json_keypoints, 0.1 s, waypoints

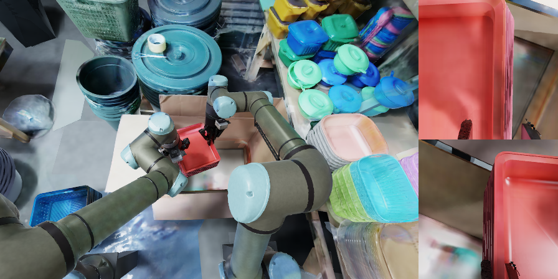R 529 -137 694, -46 1 -89, -34 92 18, 13. L 472 21 706, 5 -16 -99, -34 92 -17, 42. Camera 139 5 1574, 41 -14 -90, -5 -99 13
{"right": {"points": [583.6, -138.2, 801.0, 534.5, -152.0, 691.2, 523.4, -121.6, 697.3]}, "left": {"points": [465.3, 40.0, 824.8, 461.1, 49.7, 701.3, 482.4, -7.6, 711.6]}}

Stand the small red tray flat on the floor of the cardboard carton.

{"right": {"points": [585.7, -144.7, 776.5, 533.8, -152.1, 668.1, 527.0, -133.4, 672.0]}, "left": {"points": [456.6, 71.1, 856.9, 450.9, 86.0, 732.3, 476.6, 17.1, 745.2]}}
